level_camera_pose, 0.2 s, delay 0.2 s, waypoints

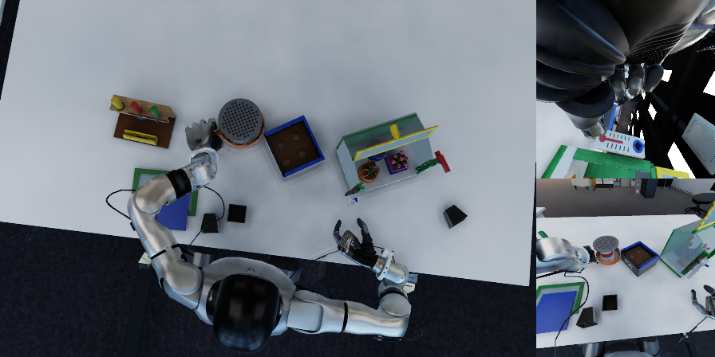R 198 1399 97, -10 -7 99, 99 -3 10, 38, tips -14 -71 135, -14 -123 132, 0 -81 80, 14 -82 76, 29 -85 72. L -131 1445 325, 33 93 15, -37 -2 93, 28, tips -7 72 134, -10 113 132, -1 80 80, 14 84 74, 31 84 74. Camera 1461, 0 99 15, 100 0 0
R549850274490493599599497510038t500500500i500500500m500500500r500500500l500500500 L467861331533593515463498593028t500500500i500500500m500500500r500500500l500500500

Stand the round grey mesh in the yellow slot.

R549850274490493599599497510040 L466857331533593514463499593034t500501500i500499500
